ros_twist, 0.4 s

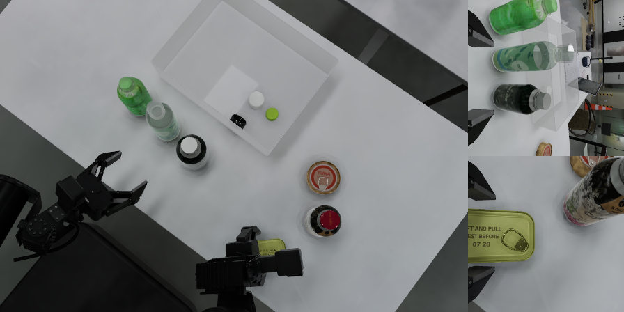R 411 -269 34, 31 -18 -93, -71 -70 -10, 82. L 388 45 111, 89 -17 -42, -19 -98 0, 77. Camera 409 -205 1027, 14 11 -98, 61 -80 0

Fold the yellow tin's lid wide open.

right_twist: {linear: {x: 0.011, y: -0.015, z: 0.028}, angular: {x: 0.64, y: -0.35, z: 0.04}}
right_gripper: {position: 0.082}
left_twist: {linear: {x: 0.000, y: 0.000, z: 0.000}, angular: {x: 0.00, y: 0.00, z: 0.00}}
left_gripper: {position: 0.077}
